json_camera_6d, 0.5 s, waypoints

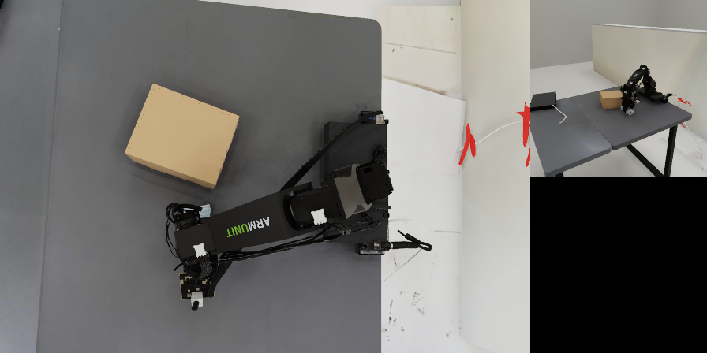R -80 65 384, -14 11 98, -99 4 -15, 20. Camera 416, 15 -11 -98
{"arm": {"position": [-0.080, 0.065, 0.384], "rotation": [0.052, 0.993, -0.102, -0.988, 0.036, -0.150], "gripper": 0.020}}

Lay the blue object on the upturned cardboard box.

{"arm": {"position": [-0.074, 0.037, 0.325], "rotation": [0.063, 0.994, -0.095, -0.993, 0.053, -0.101], "gripper": 0.000}}
